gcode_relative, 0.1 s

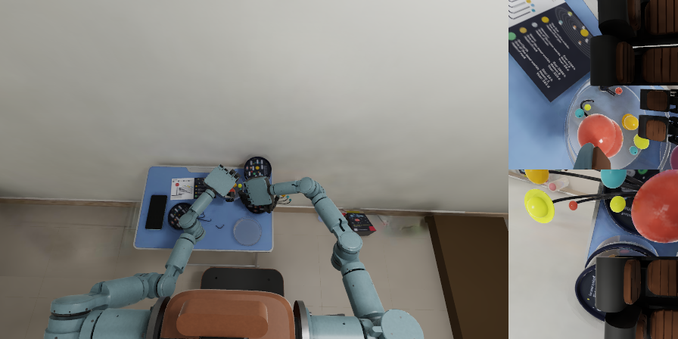R 517 -94 80, 51 -51 -70, -40 -85 33, 137, tips -79 -46 123, -121 -198 98, -97 -212 92, -14 -81 61, 5 -92 53. L 546 66 59, -3 17 -99, 98 -19 -6, 44, tips -74 76 106, -78 128 113, -55 141 112, -12 82 62, 8 92 53. Camera 67 -44 1285, 42 0 -91, 3 -100 2

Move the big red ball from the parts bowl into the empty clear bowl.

T1 G91 G1 X0.0 Y0.0 Z0.0 A0.0 B0.0 C0.0 S138.2
T2 G91 G1 X0.3 Y1.8 Z-0.4 A0.5 B-0.6 C0.1 S46.7
